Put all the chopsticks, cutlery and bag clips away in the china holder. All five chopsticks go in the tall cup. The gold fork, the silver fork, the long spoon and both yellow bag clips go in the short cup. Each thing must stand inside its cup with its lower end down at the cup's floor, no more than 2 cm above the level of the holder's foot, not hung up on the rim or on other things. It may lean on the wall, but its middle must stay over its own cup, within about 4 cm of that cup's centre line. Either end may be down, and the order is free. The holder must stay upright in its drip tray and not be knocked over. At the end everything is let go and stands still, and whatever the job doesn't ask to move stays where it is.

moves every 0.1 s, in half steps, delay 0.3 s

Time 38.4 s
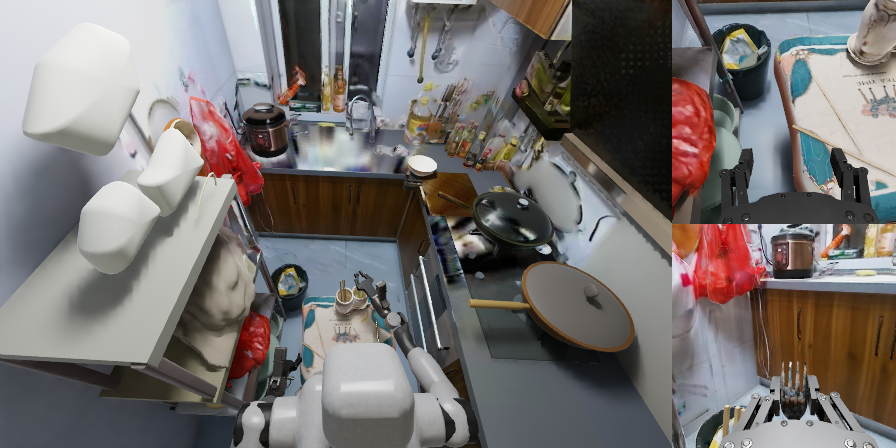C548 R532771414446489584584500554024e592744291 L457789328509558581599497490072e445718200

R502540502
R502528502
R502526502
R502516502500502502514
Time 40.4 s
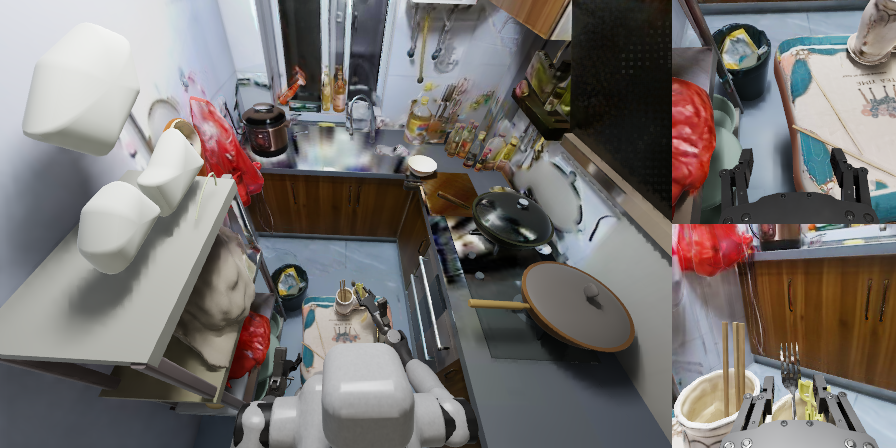C548 R539790399456503590590507543037e593746279 L457789328509558581599497490072e445718200

R508520416453528501492
R510522419455530502489e478500428
R509524421456530500493e458506437
R507528422453532501491
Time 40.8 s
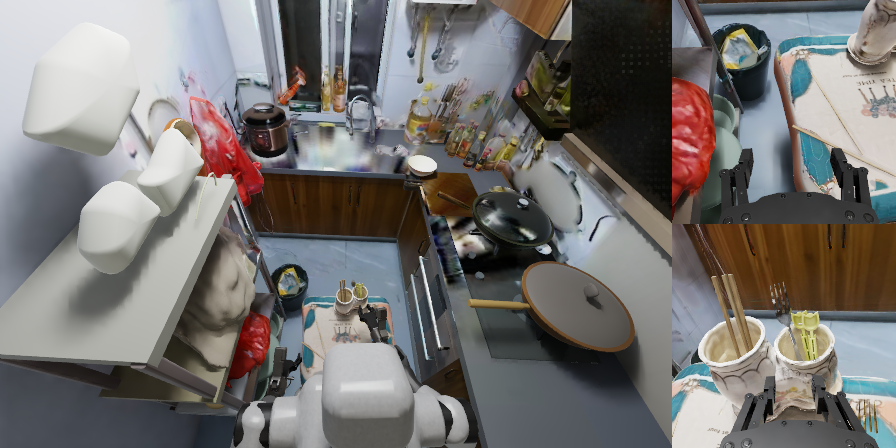C548 R542796381477536590597517518031e599746258 L457789328509558581599497490072e445718200

R509530424454532499494
R505534426454532499495
R504536428453532501500
R504540428453532501500
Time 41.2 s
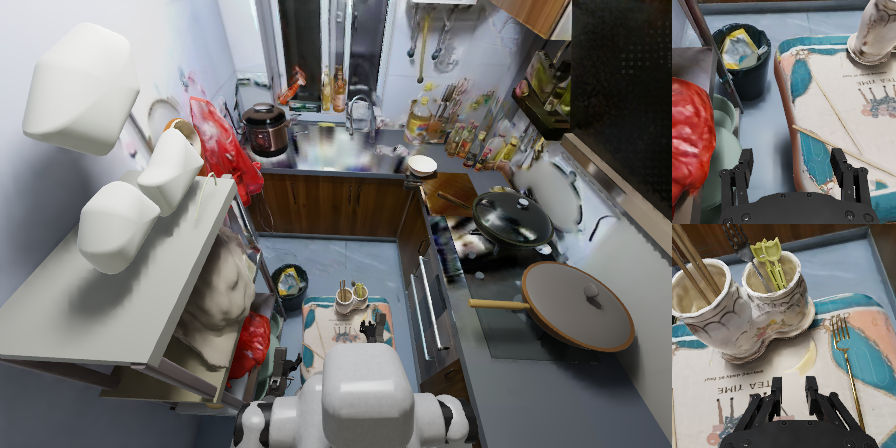C548 R545804364497566575598517489020e589747248 L457789328509558581599497490072e445718200

R508542430454532499500
R506554432460526500500
R505562436468522499500e463502507
R507560454480514499500e495502507
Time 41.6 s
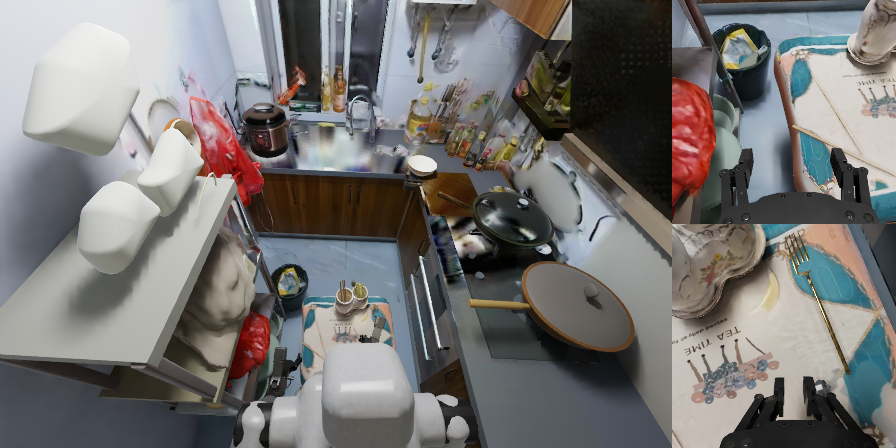C548 R546812348512588546592507462018e575749245 L457789328509558581599497490072e445718200

R501550476490506499500
R499528490
R498508498
hold
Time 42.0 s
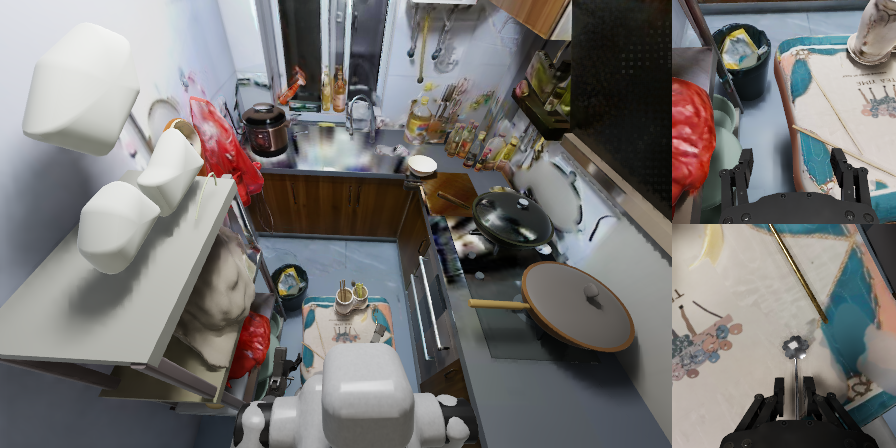C548 R547824339517594530587500451018e568749246 L457789328509558581599497490072e445718200

hold
hold
R501524504502498500500
R507548507
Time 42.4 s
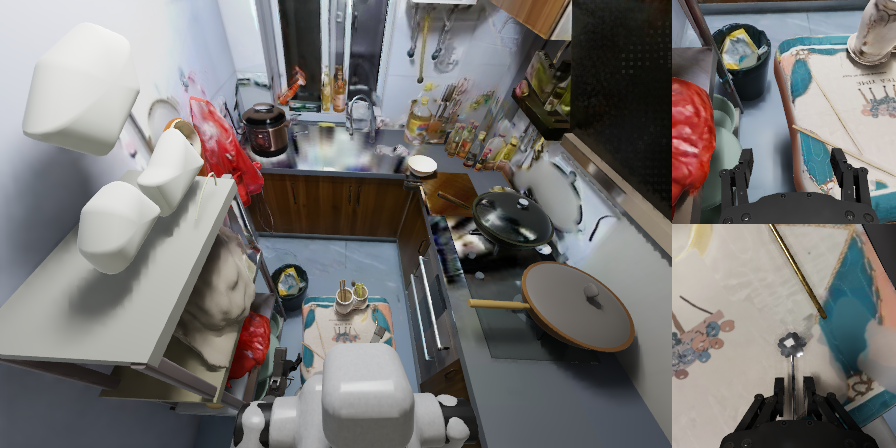C548 R547825339517594529587499451018e568749247 L457789328509558581599497490072e445718200

R512546502
R508532501e524504518
R506520501500498500489e526504516
R504514499498498498489
R500506498500500500487
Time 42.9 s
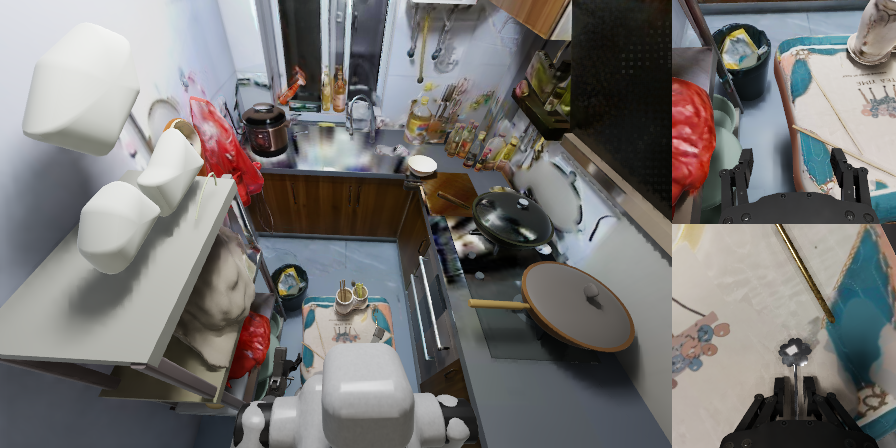C548 R547833340516594530587501451018e570750249 L457789328509558581599497490072e445718200

R500504498500500500493
R503504496
R503504496
R503504496
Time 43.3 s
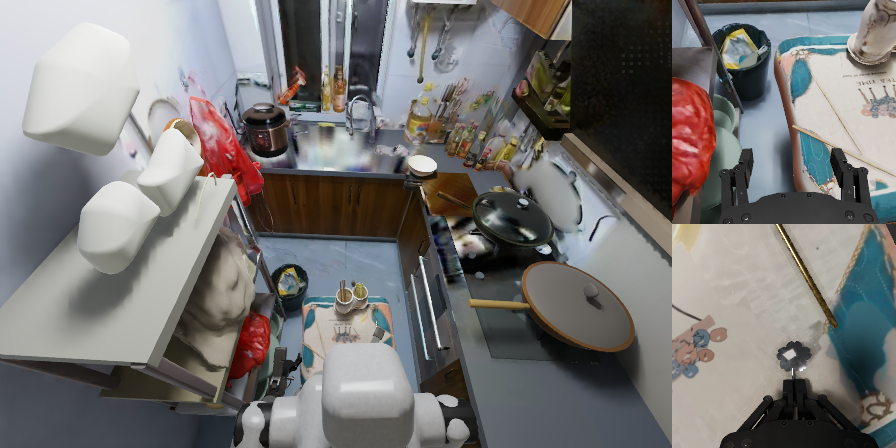C548 R548834340516594531587501451003e572750250 L457789328509558581599497490072e445718200

R502478498
R502452502
R498414526512494500498e517498492
R494390544522490501498e526496490
R491388559536484501498
R492394570546480501498
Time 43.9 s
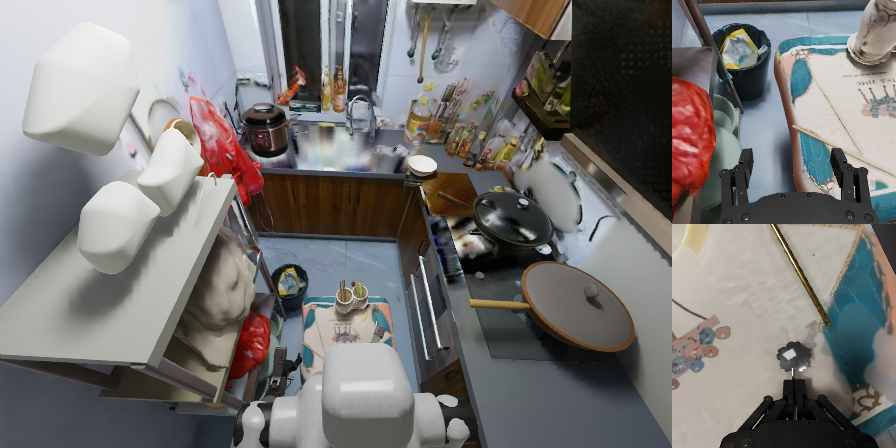C548 R548827341517593532588500453002e573750249 L457789328509558581599497490072e445718200

R492404572549476499498
R491408577551476497498
R490416583551476497498
R489420587551476499498
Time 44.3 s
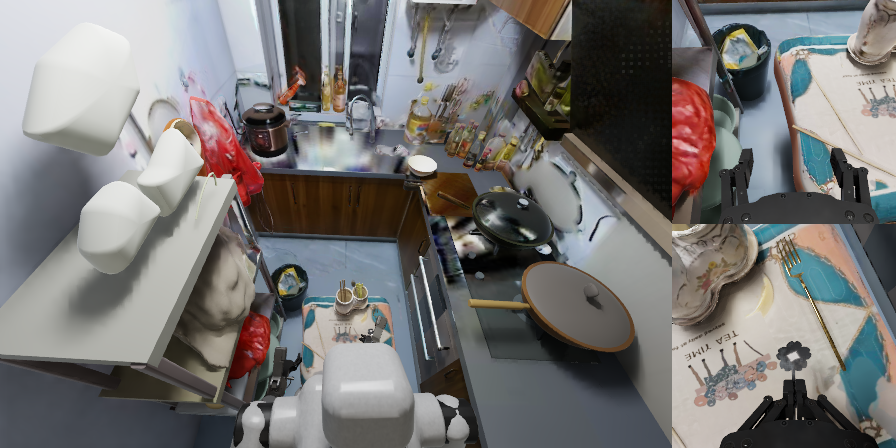C548 R546802356509578562594514468002e583748248 L457789328509558581599497490072e445718200

R491424592549476499498e536496529
R493428592549478497498e527498536
R496432596551480497498
R496440600549478497498
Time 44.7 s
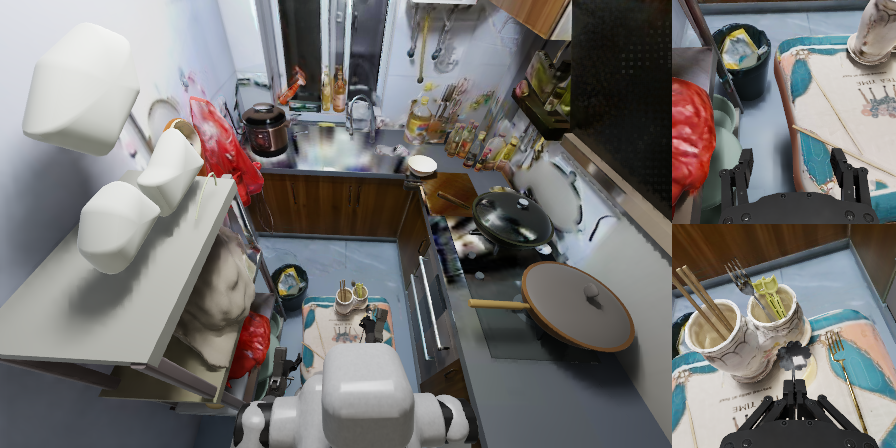C548 R544787372498553585597521489002e594747252 L457789328509558581599497490072e445718200

R495446602547478497498
R497446607547480497498
R497458603535486497498
R498468599523490497498
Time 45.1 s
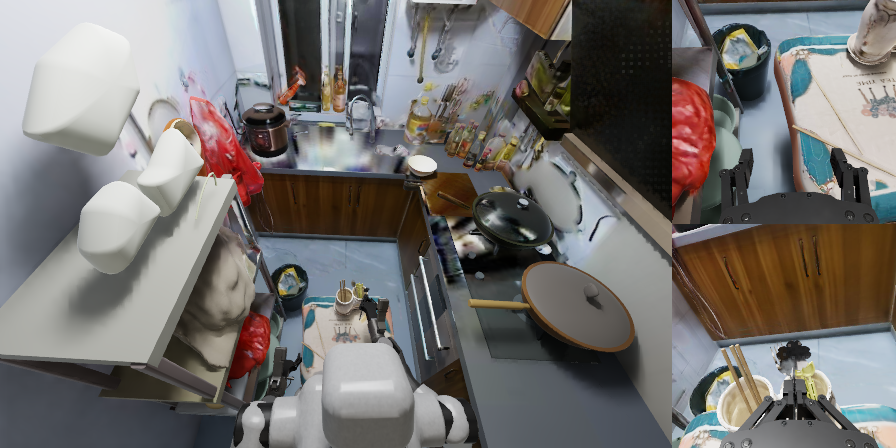C548 R541772392483519597597520513002e597747263 L457789328509558581599497490072e445718200

R497478576512494498498
R502488559e471500544
R500496528e479502519
R503496510
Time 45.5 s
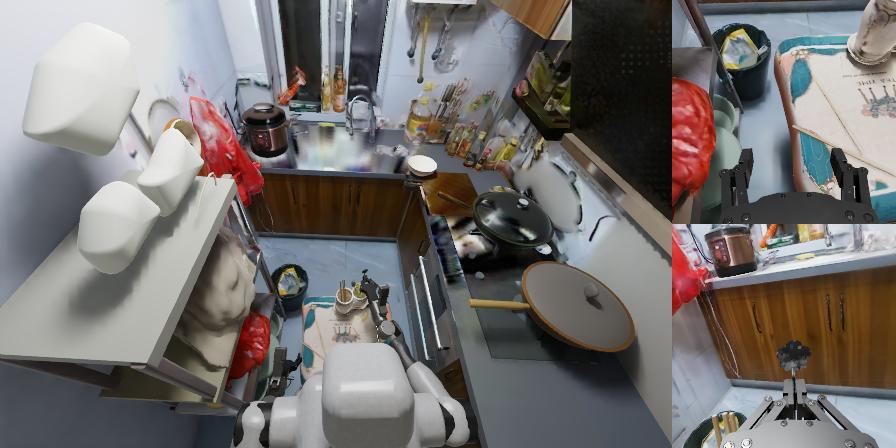C548 R540763414473496596595513528002e594747279 L457789328509558581599497490072e445718200

hold
hold
hold
R500526498
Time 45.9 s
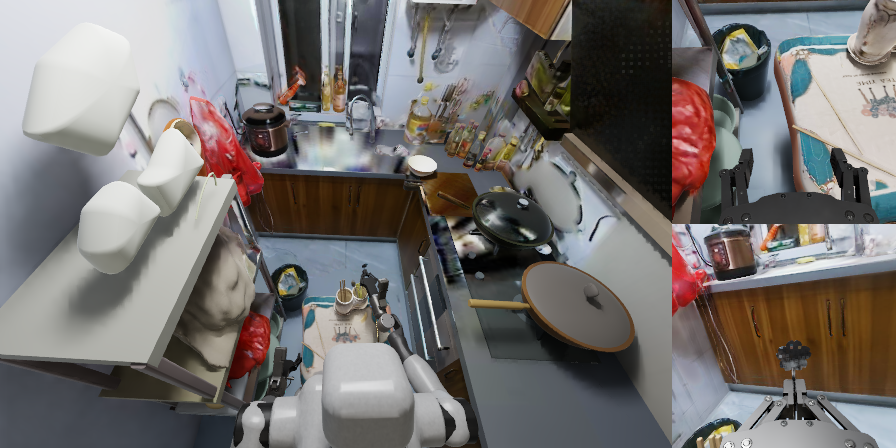C548 R540763417473496596595513528002e591747283 L457789328509558581599497490072e445718200

R501554496
R499584492
R497594490
R497590492
R499580494
R498556498
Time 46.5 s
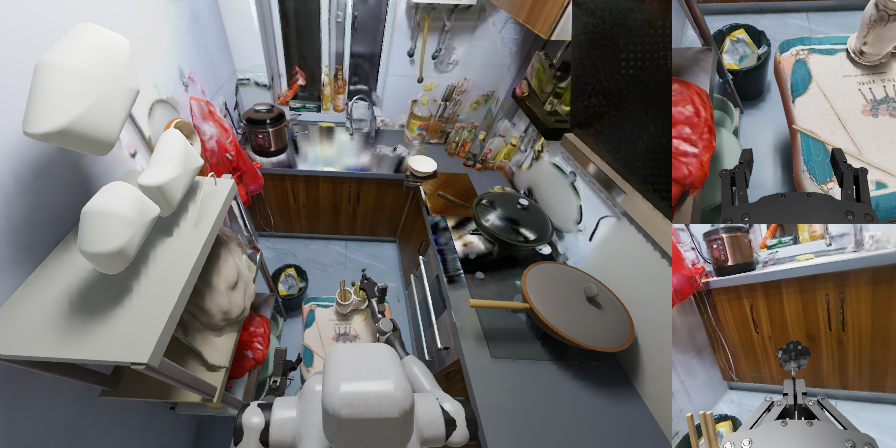C548 R540777416473495596595514528002e586748285 L457789328509558581599497490072e445718200

R500542498
R500530500
R500530500
R500518500500500502515
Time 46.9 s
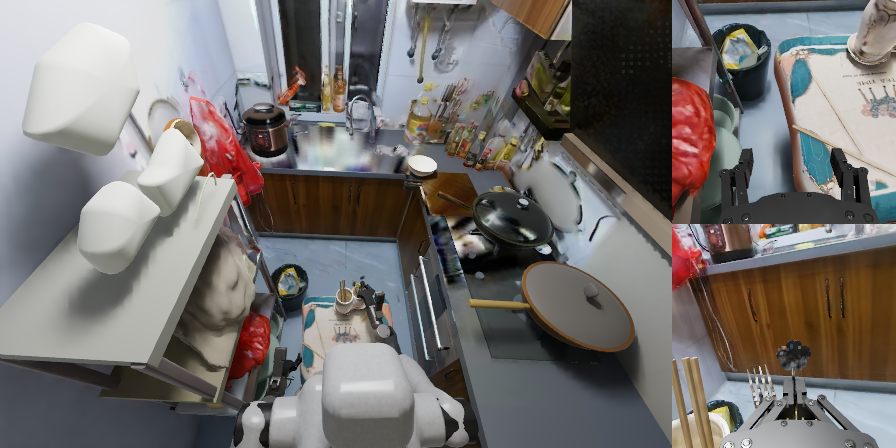C548 R540788415473496596595513528002e581748289 L457789328509558581599497490072e445718200

R502506500500500502515
R502500500500500500511
R502500500
hold
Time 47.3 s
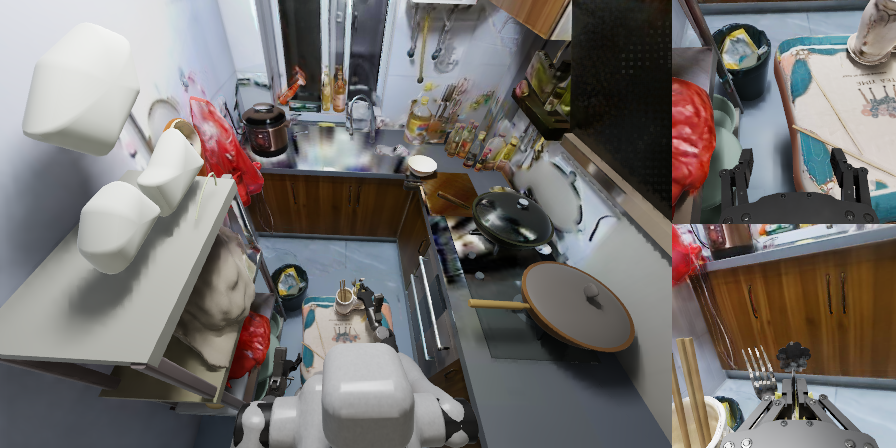C548 R540793415472496596595514528013e577747292 L457789328509558581599497490072e445718200

hold
hold
R509500477496502499500
R517498454492502497500
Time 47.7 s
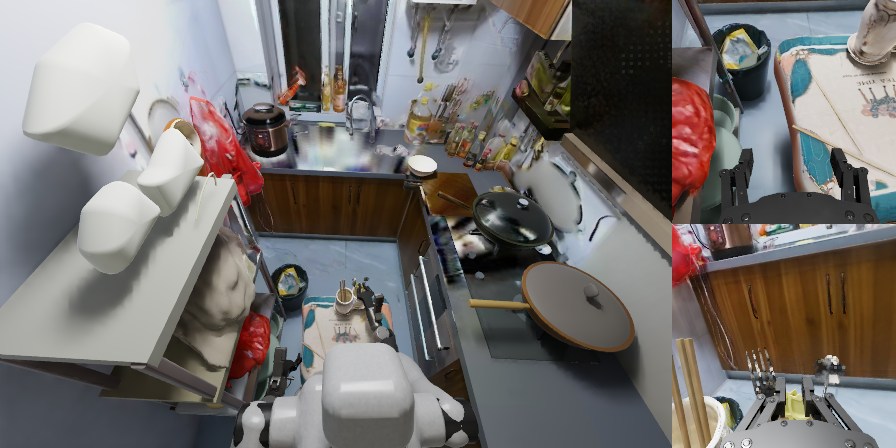C548 R540793415472496596595514528015e578747290 L457789328509558581599497490072e445718200

R523506437475504492500
R523508437459506490500
R523504441455504489500
R527508449455506491500
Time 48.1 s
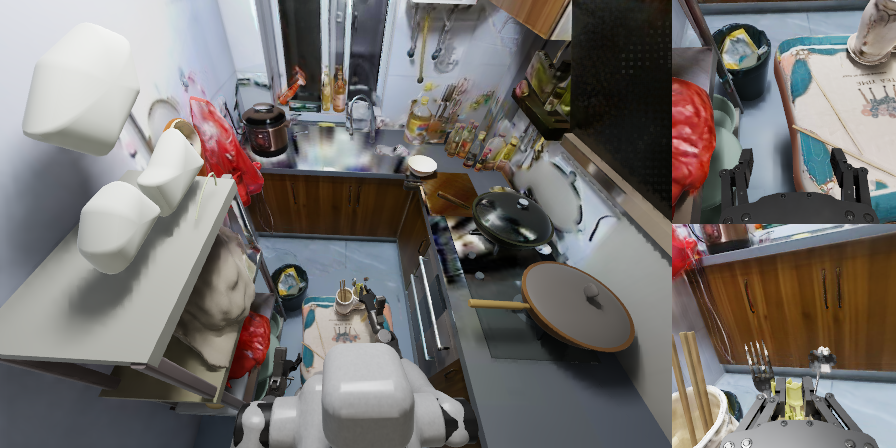C548 R544795408475507597596513524015e585748282 L457789328509558581599497490072e445718200

R534520462453508489512
R533528470453506489512
R535532485453506487518
R535538495453508487512
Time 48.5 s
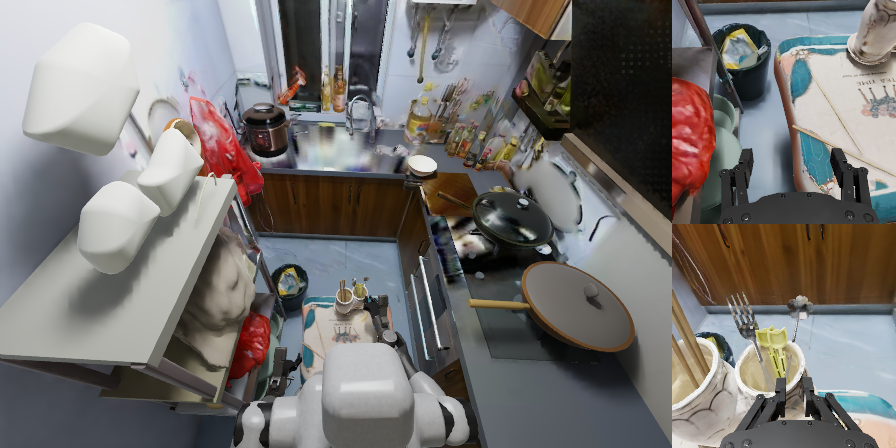C548 R549800397481544588598512515020e596747271 L457789328509558581599497490072e445718200

R530538504453508489509
R527546508453508489500
R524546514457508488500e449498575
R520550515461508490500e446492579
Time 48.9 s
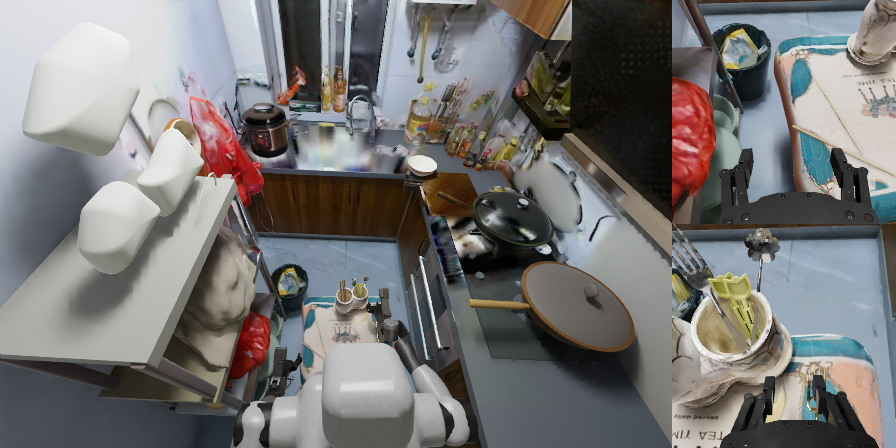C548 R556809393489571570599507508037e596747276 L457789328509558581599497490072e445718200

R512546512475506494500
R511540510488504496500
R502524502
R498508500
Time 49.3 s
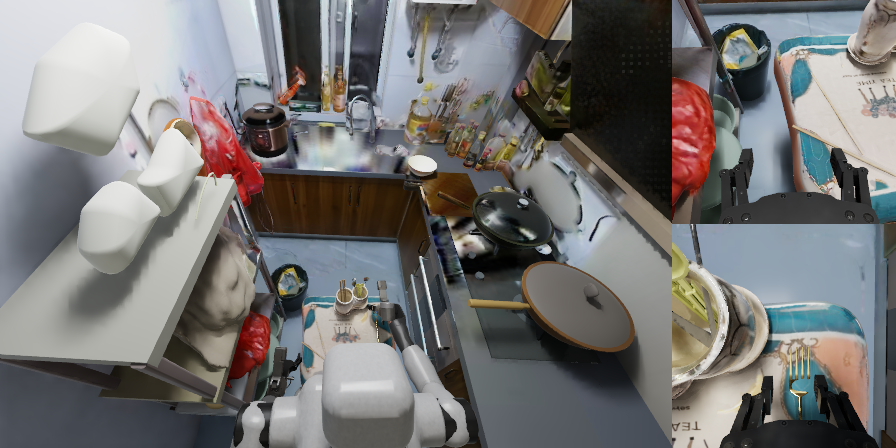C548 R561820395499590544600501501039e587746290 L457789328509558581599497490072e445718200

hold
hold
hold
R501516508
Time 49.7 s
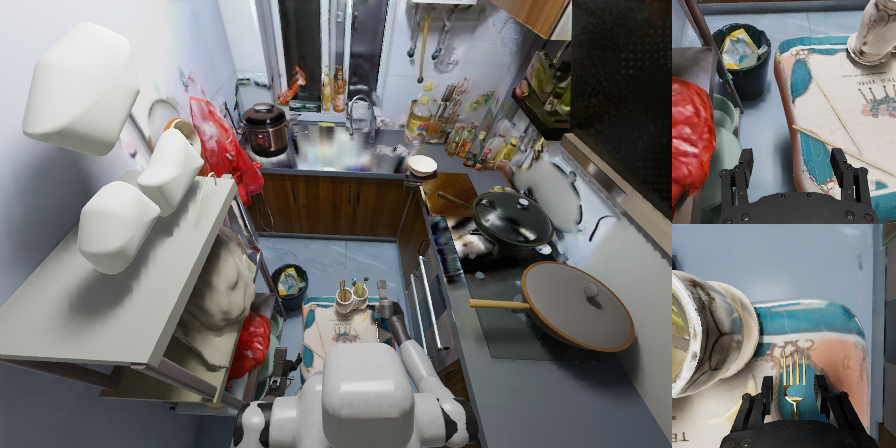C548 R561823395500591542600500500039e586745294 L457789328509558581599497490072e445718200

R504534515
R505536509
R504532503
R500524502
R500518500
R498512500500500500487
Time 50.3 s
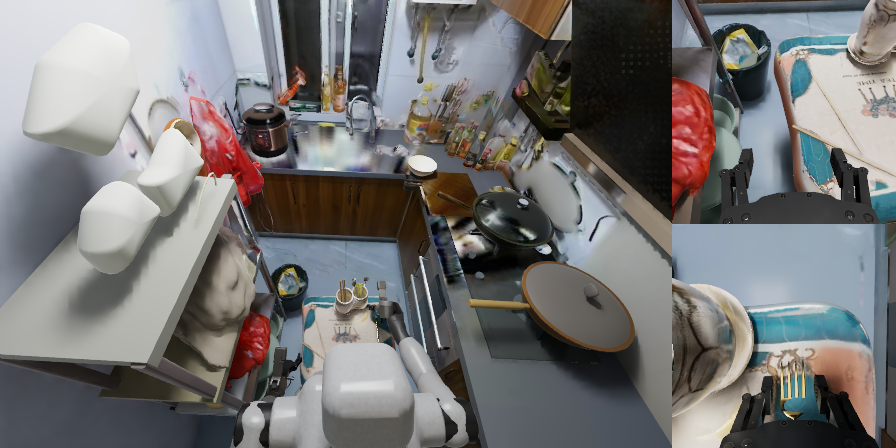C548 R562830398500590543600500500039e585744297 L457789328509558581599497490072e445718200

R498508500498500500487
R498502500498500500465
R498500500500500500471
R500500500500500500475
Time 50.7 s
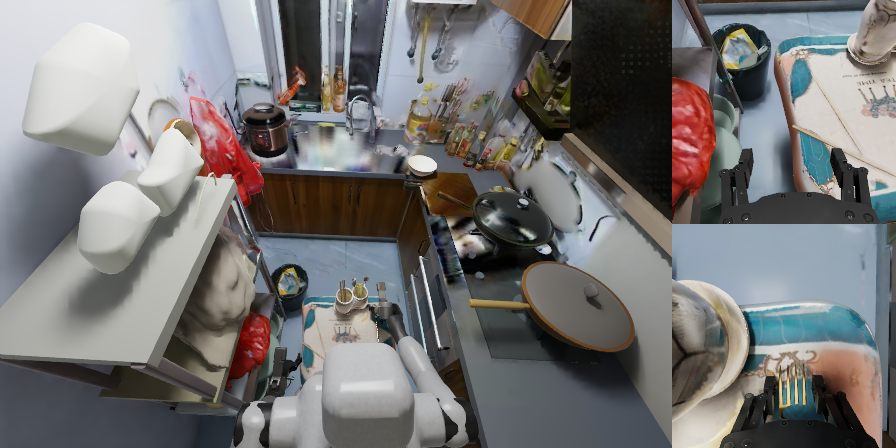C548 R562833398500591542600500500028e584743298 L457789328509558581599497490072e445718200

R500500500500500500475
R500500500500500500475
R500474500
R498448500502500500490
R499410506518502503490
R499386504530502504490
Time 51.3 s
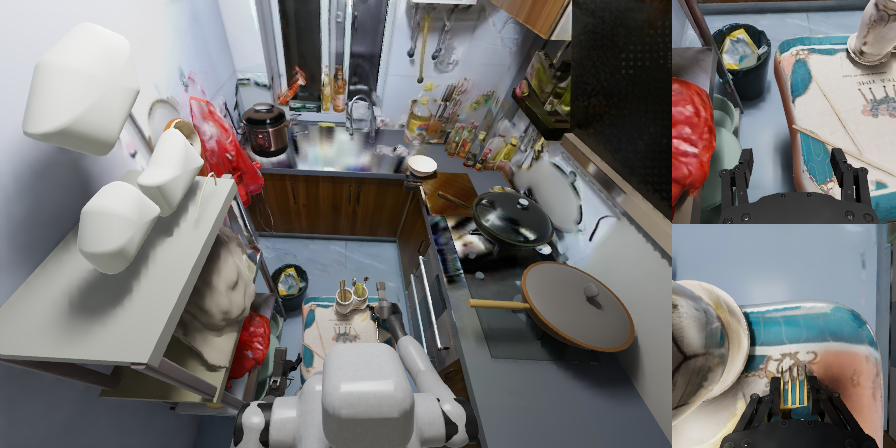C548 R562831398500591541600499501025e585744296 L457789328509558581599497490072e445718200

R497380504544502506490
R497382506553502508490
R496390501554502506490
R492390503554502506490
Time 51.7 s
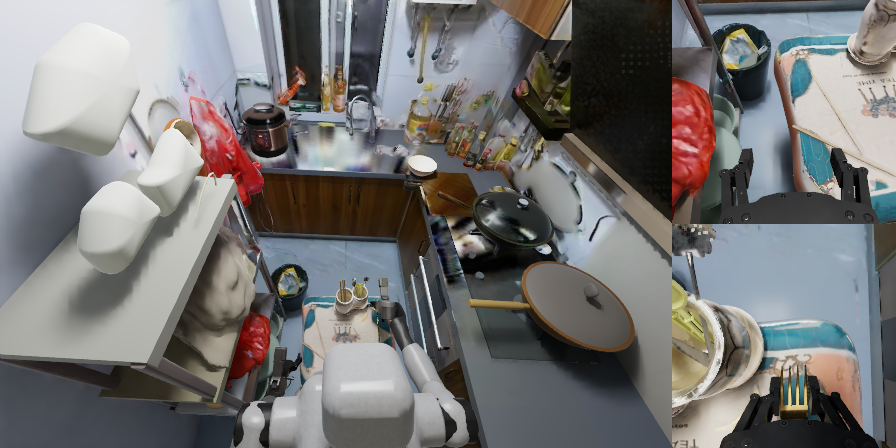C548 R561809400498580560600502499025e590746286 L457789328509558581599497490072e445718200

R487390506554502506490
R484392510552502505490
R478394515552502505490e488506472
R475396519554502506490e478508485
